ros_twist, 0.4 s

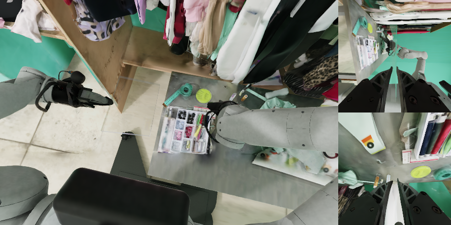R 430 -193 52, 59 -6 -81, 10 100 0, 17. L 291 194 201, 3 -100 -7, 0 -7 100, 14. Camera 105 -40 767, 32 7 -94, 23 -97 0

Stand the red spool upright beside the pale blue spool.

right_twist: {linear: {x: -0.026, y: 0.030, z: 0.032}, angular: {x: 0.01, y: 0.18, z: -0.02}}
right_gripper: {position: 0.015}
left_twist: {linear: {x: 0.000, y: 0.000, z: 0.000}, angular: {x: 0.00, y: 0.00, z: 0.00}}
left_gripper: {position: 0.000}
